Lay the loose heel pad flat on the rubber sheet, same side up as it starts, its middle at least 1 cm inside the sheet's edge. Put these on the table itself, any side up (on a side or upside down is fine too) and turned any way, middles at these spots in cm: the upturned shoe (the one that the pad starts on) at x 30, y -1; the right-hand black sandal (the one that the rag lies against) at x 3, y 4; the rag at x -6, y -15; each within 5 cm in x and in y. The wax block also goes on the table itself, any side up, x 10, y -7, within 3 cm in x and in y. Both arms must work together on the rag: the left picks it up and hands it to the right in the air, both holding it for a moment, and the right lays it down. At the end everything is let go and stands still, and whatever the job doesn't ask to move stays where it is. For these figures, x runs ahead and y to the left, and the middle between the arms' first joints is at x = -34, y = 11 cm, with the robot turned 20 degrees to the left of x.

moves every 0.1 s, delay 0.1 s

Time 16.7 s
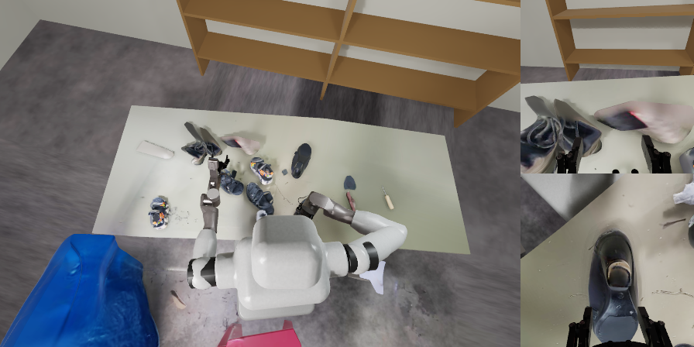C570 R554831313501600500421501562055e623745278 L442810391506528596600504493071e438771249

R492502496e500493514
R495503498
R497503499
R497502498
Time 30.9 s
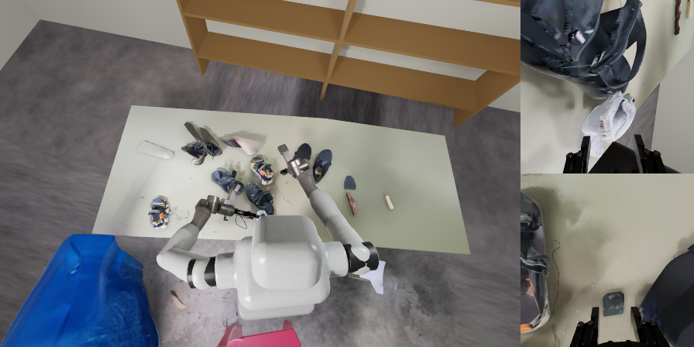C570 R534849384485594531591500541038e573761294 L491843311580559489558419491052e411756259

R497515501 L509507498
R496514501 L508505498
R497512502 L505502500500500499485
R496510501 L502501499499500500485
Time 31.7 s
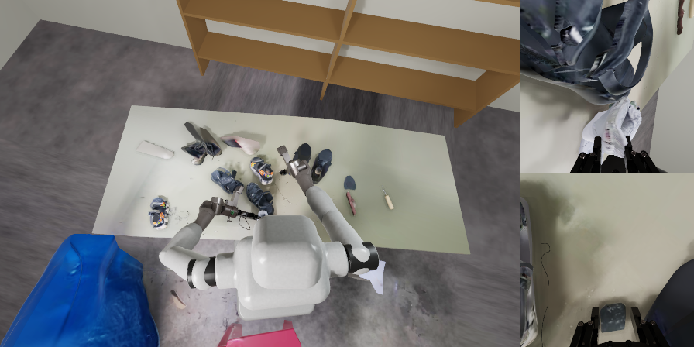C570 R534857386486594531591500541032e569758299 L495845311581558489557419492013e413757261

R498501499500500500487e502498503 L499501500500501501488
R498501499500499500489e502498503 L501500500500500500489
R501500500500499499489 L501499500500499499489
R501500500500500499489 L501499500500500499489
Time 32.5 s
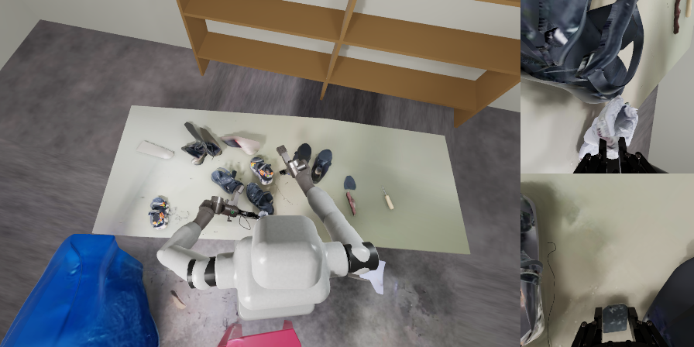C570 R533853385486594531591500541031e571759297 L495842311580559488558419491012e411756261

R502486497 L500481500
R501496498 L500488500
R500501498 L500492500e491491504
L500492500e491490505
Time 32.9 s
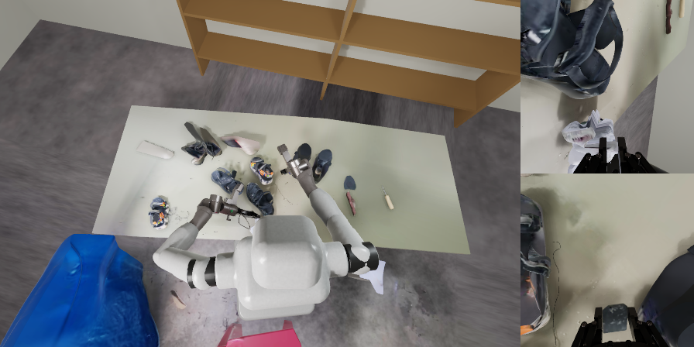C570 R534849384486594532591500541031e575761294 L495835311581558488557418492012e408753259

Re506497503 L498494500
Re506497504 L499494500
R503499502 L500496499
hold
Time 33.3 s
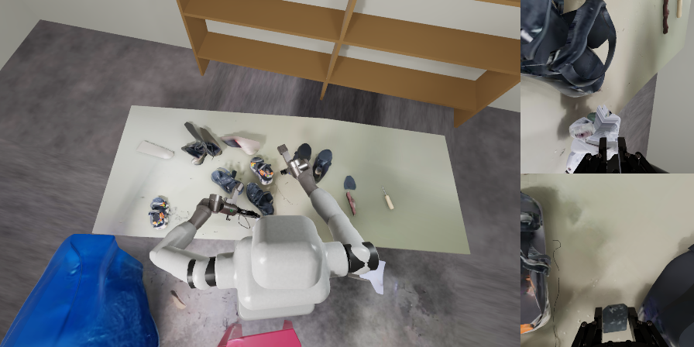C570 R534849384486594531591500541031e576760295 L495833311580558488558419491012e406751260

hold
hold
hold
hold
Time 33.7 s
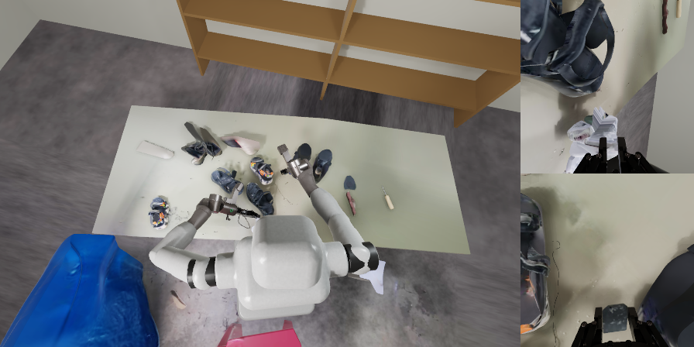C570 R534849384486594531591500541031e576760295 L495833311580558488558419491012e406751260

hold
hold
hold
R502490498500498500490 L505493501
R504479496500496500490 L510485501
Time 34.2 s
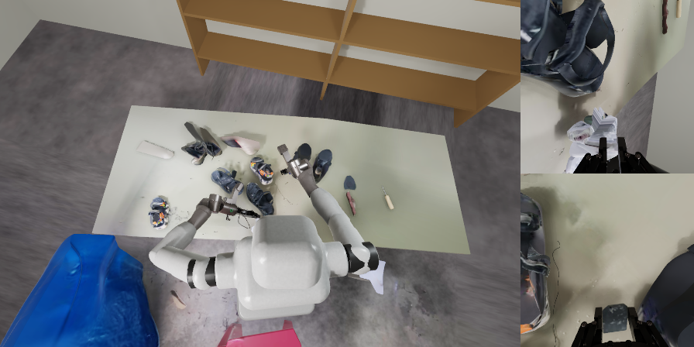C570 R534848384486594531591500541031e577760295 L495833311580559488558419491012e406751260

R512475490500492500490 L512483501504503499490
R518476484500489500490 L510487501508507499490
R521481484500490499490 L508491501508507499490e495491511
R523489482500488499490 L509492501508507498490e495491513
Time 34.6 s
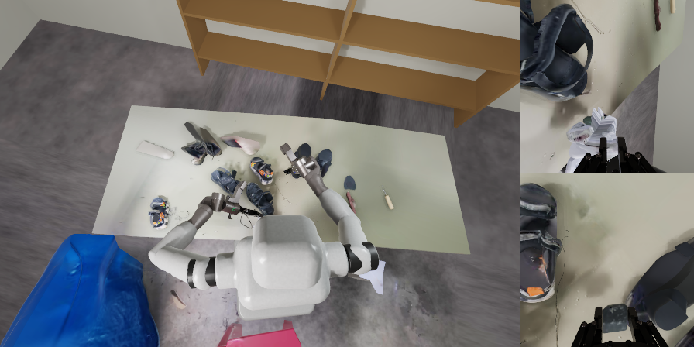C570 R539838380482594530586500552031e588759293 L499827311580559488557419483012e405750261

R526496477499486500490 L508493499508509499490
R528501480499488499490 L508494500507507499490
R528505481500488498490 L509493501508507498490
R528507478500486499490 L511493500509509498490
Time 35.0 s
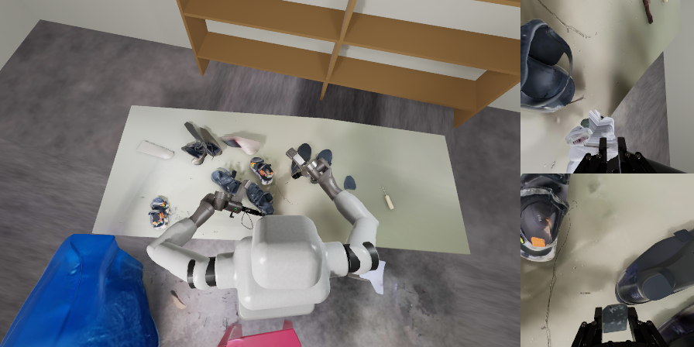C570 R547836373476594526575501566031e603755290 L502825311579559486553421468012e404748264

R525507482500489499490 L509494500507507498490
R526510482500489498490 L510495500507507498490
R525511478500485499490 L510496500509508499490
R524511481499489499490 L509495500507507499490
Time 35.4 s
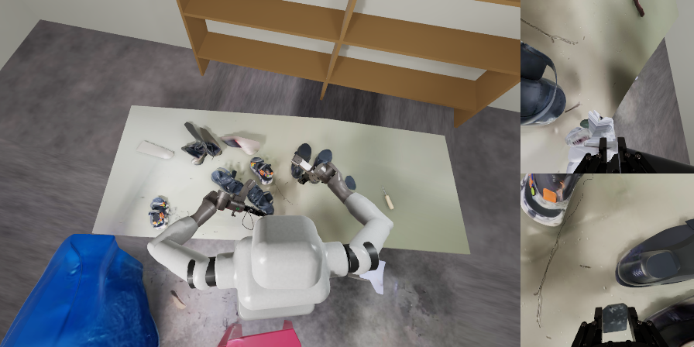C570 R556838366472593522562500579031e614749287 L505824311579560485548425454012e405747267

R525511482499489499490 L509495500507507498490
R525511479500486499490 L509496500508508498490
R528511482499489498490 L509496500507507498490
R526512481499490499490 L509496500507507499490
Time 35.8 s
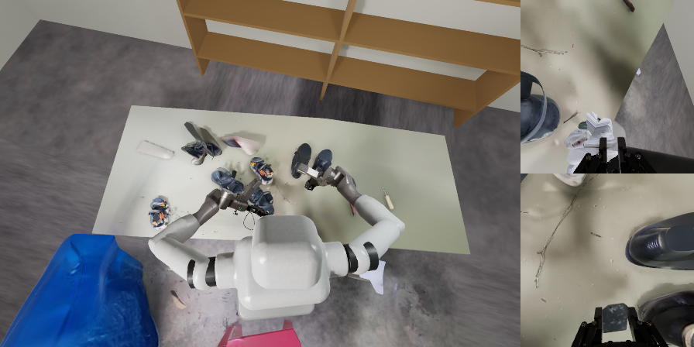C570 R565842359469594516546500589031e621744285 L508822312578560483541430442012e405747269

R527513479500488499490 L510497500509508499490
R526512481499491498490 L509496500507507498490
R525513481499492499490 L510497499507508498490
R524514481500490500490 L511497500510510498490
